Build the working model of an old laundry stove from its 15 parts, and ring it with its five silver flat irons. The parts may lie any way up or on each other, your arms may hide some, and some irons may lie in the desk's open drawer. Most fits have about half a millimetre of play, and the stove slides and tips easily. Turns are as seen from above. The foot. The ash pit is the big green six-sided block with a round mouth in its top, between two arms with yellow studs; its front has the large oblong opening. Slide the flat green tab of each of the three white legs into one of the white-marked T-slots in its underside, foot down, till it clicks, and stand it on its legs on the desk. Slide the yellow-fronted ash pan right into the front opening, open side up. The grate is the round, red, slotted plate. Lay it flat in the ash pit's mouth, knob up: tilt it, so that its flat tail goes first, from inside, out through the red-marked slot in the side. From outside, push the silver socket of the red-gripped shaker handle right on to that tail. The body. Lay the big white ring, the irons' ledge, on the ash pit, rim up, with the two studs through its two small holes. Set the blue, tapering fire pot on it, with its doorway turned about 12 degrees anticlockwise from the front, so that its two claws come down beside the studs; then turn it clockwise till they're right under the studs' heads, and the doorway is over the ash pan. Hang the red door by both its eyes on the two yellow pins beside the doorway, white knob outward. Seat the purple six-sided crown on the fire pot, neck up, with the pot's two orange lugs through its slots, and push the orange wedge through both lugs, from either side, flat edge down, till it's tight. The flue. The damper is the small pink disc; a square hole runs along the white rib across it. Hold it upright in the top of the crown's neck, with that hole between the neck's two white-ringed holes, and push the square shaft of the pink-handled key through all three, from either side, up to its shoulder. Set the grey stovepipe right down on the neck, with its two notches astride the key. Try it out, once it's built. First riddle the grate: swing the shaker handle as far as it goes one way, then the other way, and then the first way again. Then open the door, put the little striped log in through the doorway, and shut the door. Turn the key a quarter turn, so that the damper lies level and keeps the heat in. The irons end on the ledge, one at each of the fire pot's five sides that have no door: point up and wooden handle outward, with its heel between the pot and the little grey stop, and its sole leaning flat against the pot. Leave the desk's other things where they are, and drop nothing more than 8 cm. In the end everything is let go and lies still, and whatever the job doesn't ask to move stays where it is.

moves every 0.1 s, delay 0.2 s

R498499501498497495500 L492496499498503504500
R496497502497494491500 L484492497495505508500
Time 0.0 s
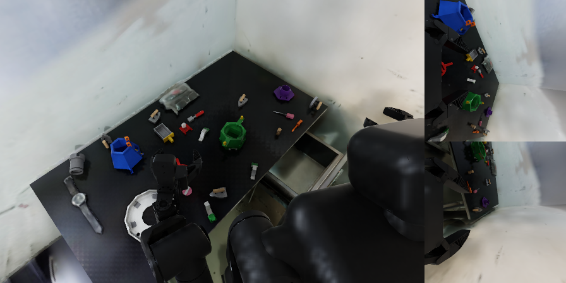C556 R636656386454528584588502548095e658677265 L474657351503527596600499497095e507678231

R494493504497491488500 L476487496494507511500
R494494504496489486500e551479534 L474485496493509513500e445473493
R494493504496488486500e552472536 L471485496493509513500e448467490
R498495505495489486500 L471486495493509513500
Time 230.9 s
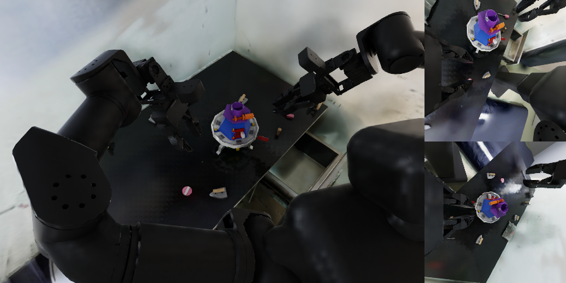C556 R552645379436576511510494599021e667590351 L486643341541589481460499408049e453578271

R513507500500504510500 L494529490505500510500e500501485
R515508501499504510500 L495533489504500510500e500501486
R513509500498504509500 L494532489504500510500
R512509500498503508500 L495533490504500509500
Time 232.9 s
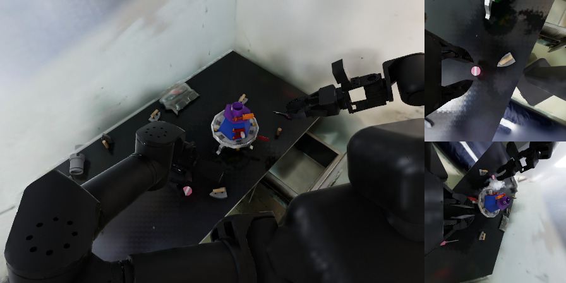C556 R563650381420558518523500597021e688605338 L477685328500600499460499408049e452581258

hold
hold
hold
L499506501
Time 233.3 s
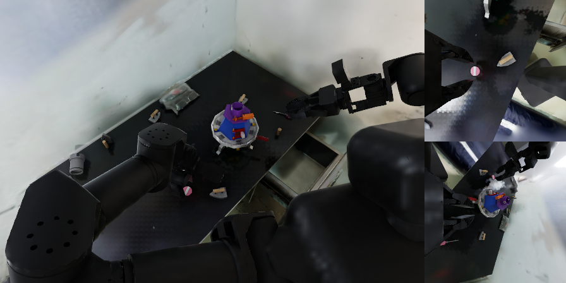C556 R563650381420558518523500597021e688605338 L477686328499600500460499408049e451582258

L499511500
L500511500501501500500
L500506500
L500505499
L500506500
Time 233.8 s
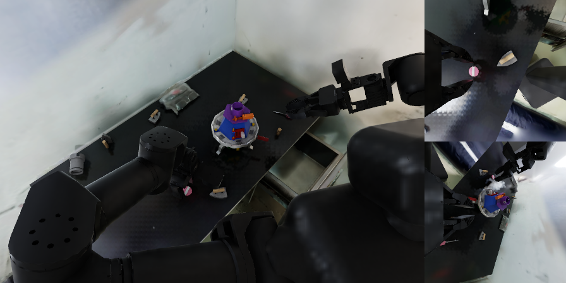C556 R563650381420558518523500597021e688605338 L477689328499600501459500409049e451583259

L500507500
L500506500
L500506501
L500504501
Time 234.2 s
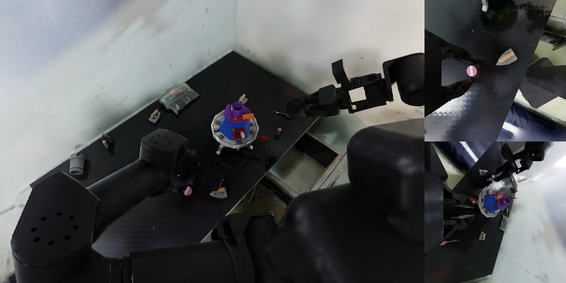C556 R563650381420558518523500597021e688605338 L477692327499600500459500409049e450585259

L500501501500499500460
L499499502500499501460
L500500501500500500460
L501500500500501500469
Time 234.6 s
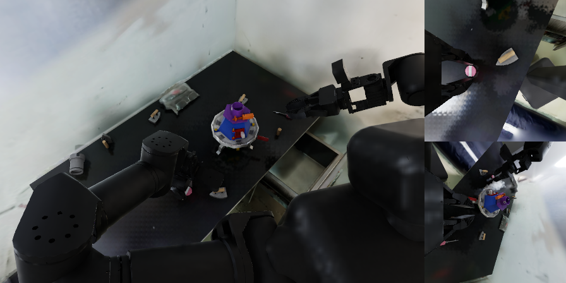C556 R563650381420558518523500597021e688605338 L477693327499600500459500409036e450586260

L500500500500500500469
L500500500500500500469
hold
hold
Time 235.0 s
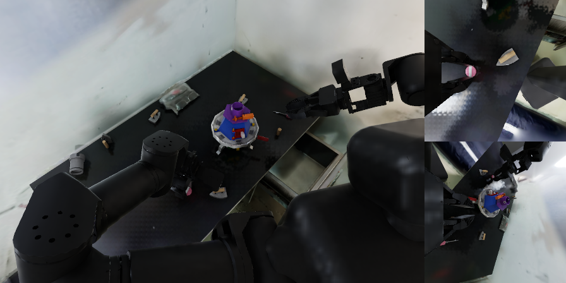C556 R563650381420558518523500597021e688604338 L477693328498600500459500409032e450585259

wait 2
R499486501506497498500 L501485502500499499490
R499472502511495497500 L502471504
R497457503515493496500 L504459516502496497490
R498454502517492495500 L508455526503494493490
R497451503518491495500 L509453533504493491490
R497452503517491495500 L510454534503492490490
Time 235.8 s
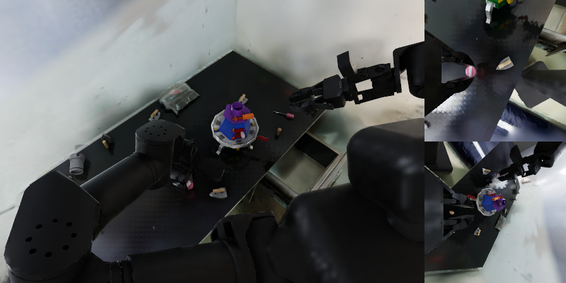C556 R563639382422559521515484598021e687600338 L479681330504600500464501407032e451583258

R497451503517492495500 L511455534503492490490
R498451504517493494500 L511456534502491491490
R498451504517492494500 L511456533501491490490
R498451504517492494500 L510456533501492490490e504490519
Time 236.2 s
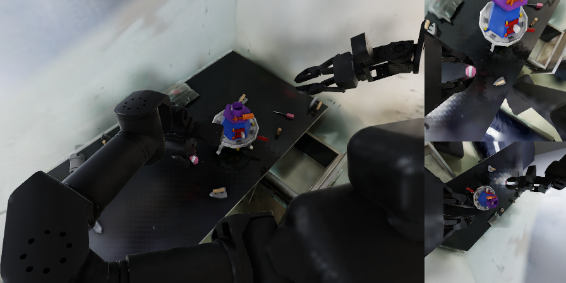C556 R562620383424560526500460592021e685592338 L484663344518598504476509403032e450584260

R498452504517492494500 L510458533501492490490
R497452503516492494500 L512459534500492490490
R497457502514493495500 L515472532500493492490
R498462502512494495500 L518484530500493493490
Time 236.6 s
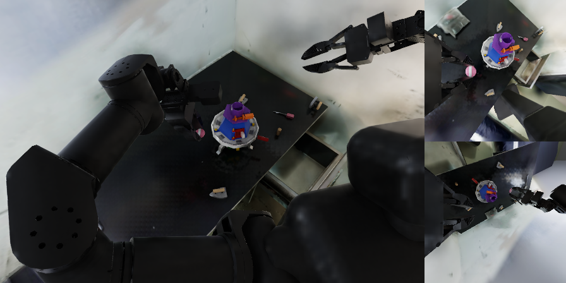C556 R562602384427561531484440579021e682584338 L490645357533594508490512401032e452580267

R498467502510494495500 L518491525499494493490
R497471504510495496500 L519495526499495493490
R497473506510495496500 L522499527499495493490
R497474506510494495500 L524500527499495493490
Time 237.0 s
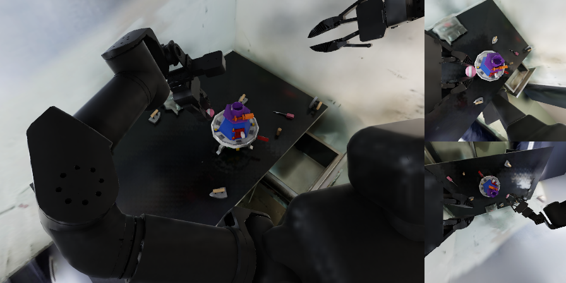C556 R562587385428561535472430565021e680578337 L498638368543590511500512401032e456574277

R498483504506497497500 L514500516499497496490
R496492511506497497500 L513501516499498496490
R493496518509495495500 L520500523499496494490e506505522
R492498522509495495500 L524500527498495493490
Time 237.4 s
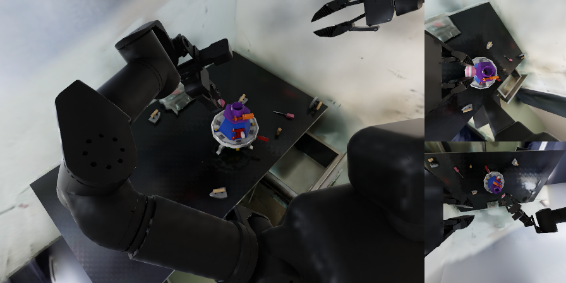C556 R561579388430561537463424554021e677575337 L506638377550586512507510401032e460573286

R495499513505497497500 L515500517499497495490
R496508509505497497500 L514500517499498496490
R495516509508495495500 L520499523499496494490
R495522510508495494500 L525500527499496493490
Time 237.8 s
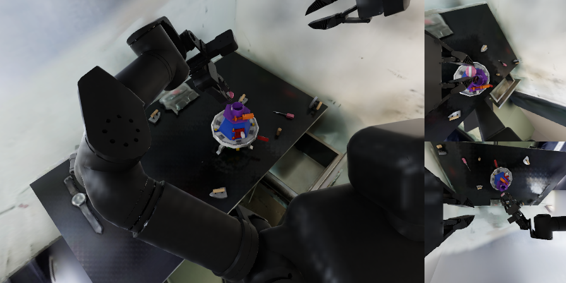C556 R559578394431560540456421542021e674575339 L513638386556582514513507401032e463574294

R497514505505497496500 L514501516499497496490
R498517502505496496500 L515501516499497495490
R497524502508495495500 L521498523498496493490
R499532503509495494500 L526500526497496493490
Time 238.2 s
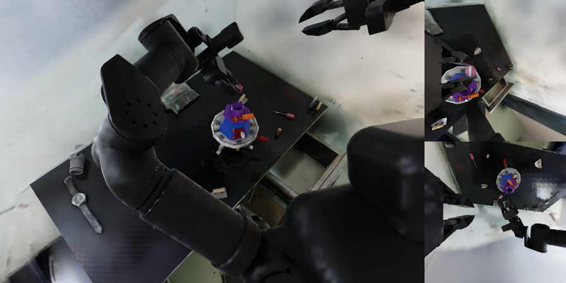C556 R557585397433561542448421531021e674577341 L521637394562577515519505402032e467575302

R499532502509494493500 L529500519498496492490
R499533502509493493500 L533501512498496492490
R499531502508494494500 L533501508497496492490
R499533502508494493500 L533500503498497493490
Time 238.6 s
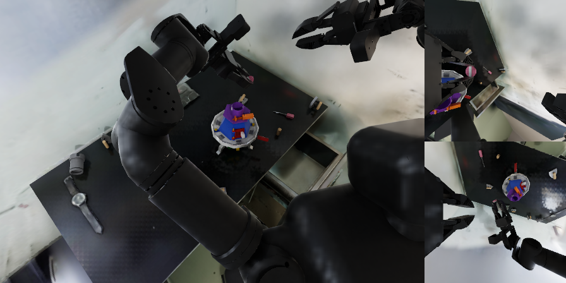C556 R557597399435561545439422515021e676579341 L532637403569570517525499403032e471577309

R499535502510493492500 L531500500498497493490
R499530501508495494500 L526500497498498495490
R499528501507495494500e499500501 L513500498
R498527502508495494500e498499502 L504499499e498505502
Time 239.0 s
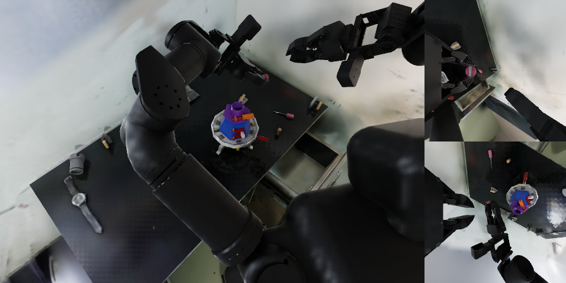C556 R556610400437561548430428498021e676582342 L545637404575563519530493405032e473579312

R498526502507495494500 Le498505501
R497519499504496495500
R496514501502498497500
R494511503502498498500
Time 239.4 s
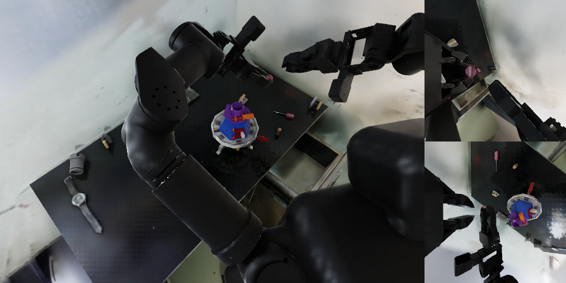C556 R556620401438561550425435487021e676583343 L547637404576563519530492405032e473580313

R495510503
R496508504501499499500
R496506504
R496505503
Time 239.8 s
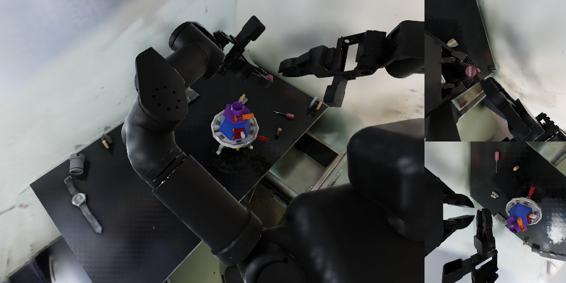C556 R555624402439561550424437483021e674583345 L547637404576563519530492405032e473580313

R496505503501500499500
R497505503
R497504502501499500500
R498502502
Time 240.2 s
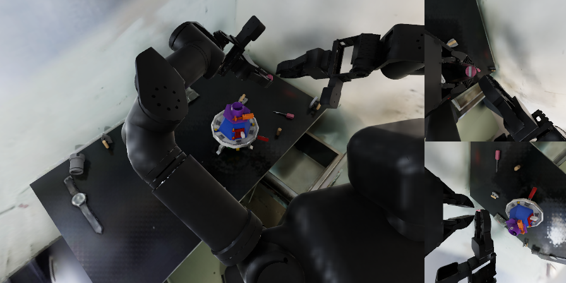C556 R553627403439561550423439482021e673584346 L547637404576563519530492405032e473580313

hold
hold
hold
R496503504501501501500
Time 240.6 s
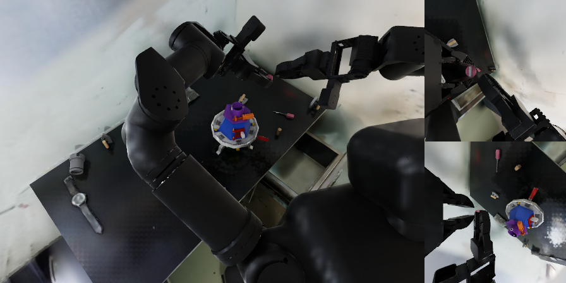C556 R553628403439561550423439481021e672584346 L547637404576563519530492405032e473580313

R495507506
R495509505501500501500
R497504503
R498503503
R496503503
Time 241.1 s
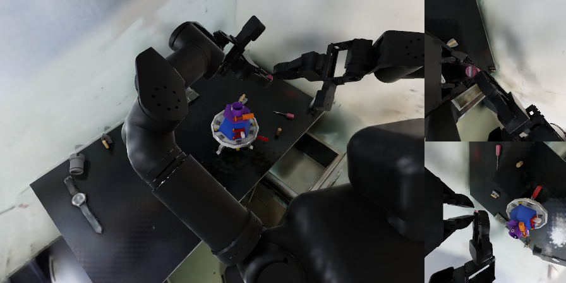C556 R551630405438559552424438480021e671585347 L547637404576563519530492405032e473580313

R496504504
R496504504
R496503504
R497502503
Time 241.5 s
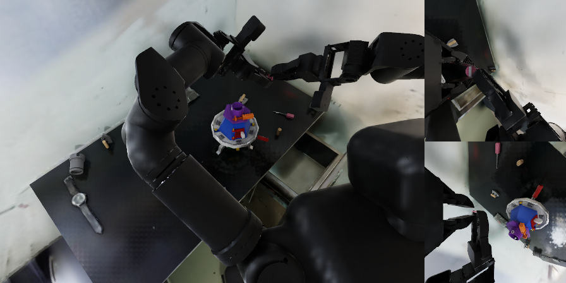C556 R550631406438559551424438480021e670585348 L547637404576563519530492405032e473580313

R499501502500500500479
R499500501500500500480
R499500501500500500487
hold
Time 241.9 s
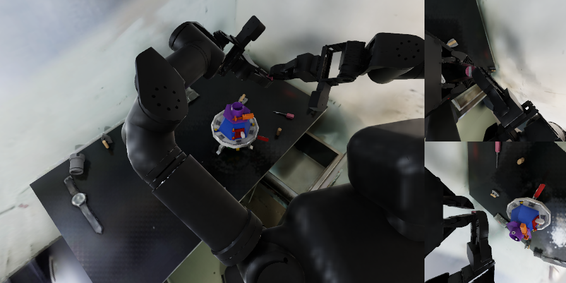C556 R549632407438559552424438480008e669585349 L547637404576563519530492405032e473580313

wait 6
L500500500500500500515
R499500500 L500500500500500500515
L496498499500500500512
L493495498500500500505
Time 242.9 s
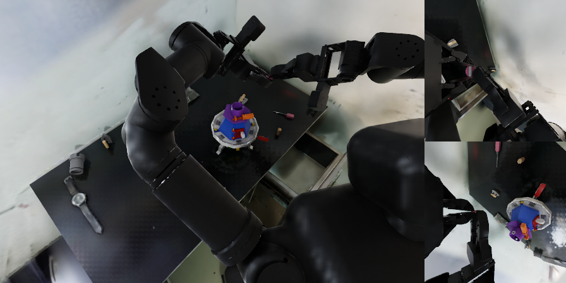C556 R549632407438559552424438480002e669585349 L547637404576563519530492405036e473580313

L484486496
L476481494501500501500
L479479496508500501474
L487480496514501501474
